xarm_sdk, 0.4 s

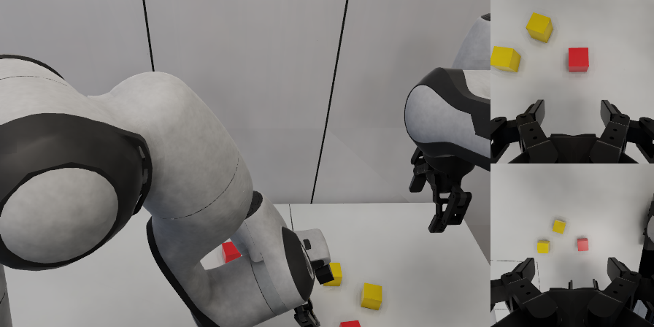R 333 -298 367, 2 2 -100, -100 -1 -2, 85. L 296 -120 132, 3 -42 -91, -100 -8 0, 66. Camera -151 36 882, 76 -4 -65, -4 -100 2
right.set_servo_cartesian([332.7, -297.7, 367.2, -178.8, 1.0, -89.3])
right.set_gripper_position(849)
left.set_servo_cartesian([295.8, -119.7, 131.7, 180.0, -24.7, -85.6])
left.set_gripper_position(659)

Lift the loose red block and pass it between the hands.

left.set_servo_cartesian([294.8, -164.9, 106.8, 180.2, -27.8, -85.0])
left.set_gripper_position(660)
